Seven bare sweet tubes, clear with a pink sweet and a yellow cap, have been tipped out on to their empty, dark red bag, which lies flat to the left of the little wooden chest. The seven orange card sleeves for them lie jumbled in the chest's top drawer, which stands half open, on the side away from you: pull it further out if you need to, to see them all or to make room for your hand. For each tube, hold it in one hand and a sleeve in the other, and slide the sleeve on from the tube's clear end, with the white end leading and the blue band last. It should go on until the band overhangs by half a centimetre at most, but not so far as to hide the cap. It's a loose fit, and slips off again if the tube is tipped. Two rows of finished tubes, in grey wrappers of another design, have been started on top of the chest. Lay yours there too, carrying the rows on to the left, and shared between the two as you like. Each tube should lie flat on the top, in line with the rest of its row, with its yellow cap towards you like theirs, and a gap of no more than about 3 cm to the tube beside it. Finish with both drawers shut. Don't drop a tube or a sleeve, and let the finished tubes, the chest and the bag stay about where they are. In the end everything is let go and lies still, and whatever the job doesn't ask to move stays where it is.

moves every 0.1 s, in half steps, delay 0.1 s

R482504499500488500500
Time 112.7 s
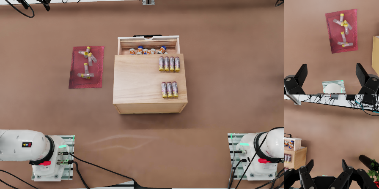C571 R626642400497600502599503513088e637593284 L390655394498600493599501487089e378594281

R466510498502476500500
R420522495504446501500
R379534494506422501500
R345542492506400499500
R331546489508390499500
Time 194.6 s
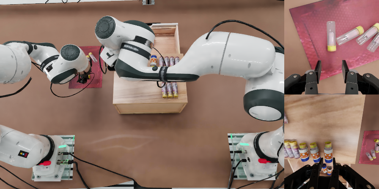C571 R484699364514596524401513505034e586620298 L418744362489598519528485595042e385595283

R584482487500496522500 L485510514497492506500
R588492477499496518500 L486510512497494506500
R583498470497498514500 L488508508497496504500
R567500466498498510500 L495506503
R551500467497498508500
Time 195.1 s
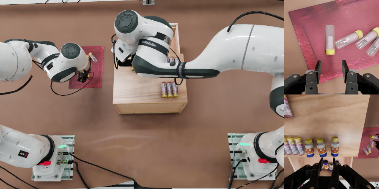C571 R492697366504596526400503504034e596610296 L416746364487598518525486596042e386595285

R538500468497498506500
R531500473497498506500 L501496496
R527498476497498506500 L501496496
R526498478497500506500 L503496496
R528496481497500506500 L503496496
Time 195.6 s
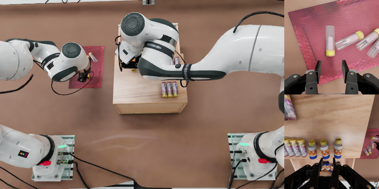C571 R493697365502597526400501503034e599607294 L416746364486598517525486596042e386596286

R530498481 L501496496
R530506481 L500496498
R526516480 L498496498
R519524483497498495500 L498496498
R510524490 L498496498
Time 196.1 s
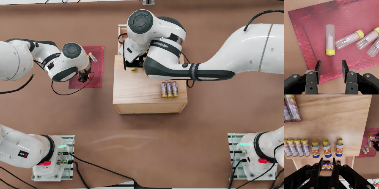C571 R497695363500597525400499504034e603604292 L417746364487598517525486596042e386596286

R503516496 L498496498
R498506502 L498496498
R495500505 L498496498
R493498505 L496498497
R493498505 L498498498
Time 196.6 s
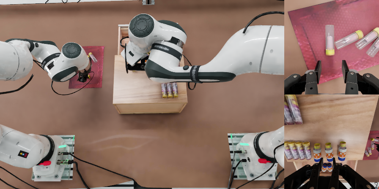C571 R498697362501597525400500503034e603604292 L416746364487597518525486596042e386596286

R493498505 L499500496
R493498505 L499500496
R493498505
R493498503
R495500503
